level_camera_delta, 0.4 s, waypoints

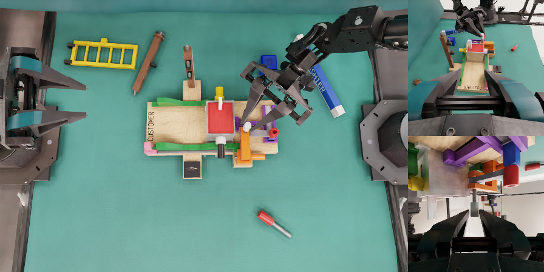R 91 543 146, -60 46 -65, 72 -3 -69, 13. L -206 425 153, 93 35 8, 9 0 -100, 40. Camera 673, 0 98 22, 100 0 0

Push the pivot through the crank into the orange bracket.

R501506498500500500487 L500500500500500500501
